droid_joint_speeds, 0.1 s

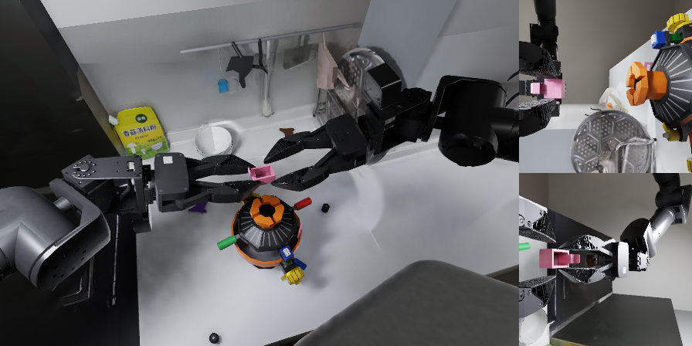R joints -113 -64 114 -113 -84 1 43, 419 -18 343, 0 96 -27, 100 0 0, 44. L joints -130 58 -139 -113 -89 12 42, 419 19 341, -1 -97 -26, 100 -1 0, 25. Camera 143 81 766, 54 -15 -83, -26 -97 0

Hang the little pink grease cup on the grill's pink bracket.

[-0.02, -0.01, 0.00, -0.01, 0.00, 0.03, -0.01, 1.00, 0.00, 0.00, 0.00, 0.00, 0.00, 0.00, 0.00, 1.00]
